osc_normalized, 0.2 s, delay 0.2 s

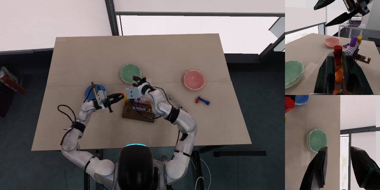R 411 26 273, 68 53 -50, 58 2 81, 33. L 356 92 224, 36 -93 0, -93 -36 3, 11. Camera -1 -8 1077, 39 -1 -92, -1 -100 0

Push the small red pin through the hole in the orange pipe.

[0.000, 0.000, 0.000, 0.000, 0.000, 0.000, 0.17, -0.001, -0.001, -0.003, 0.000, 0.000, 0.000, 1.00]
